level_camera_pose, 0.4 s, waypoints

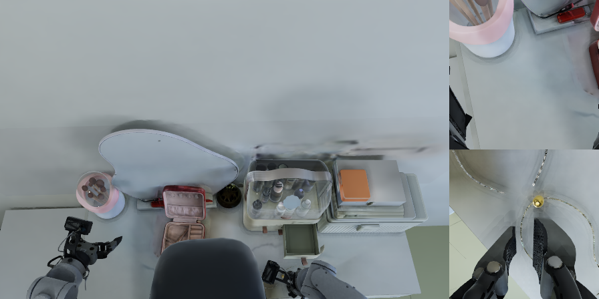R 221 1287 136, -17 98 9, 42 -1 91, 15. L -387 1097 265, 18 59 79, 98 -1 -22, 121. Camera 1299, 0 89 45, 100 0 0
R555822284483598509542499591015 L403774316518559579598499478121

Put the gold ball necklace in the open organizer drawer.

R555822284483598509542499591014
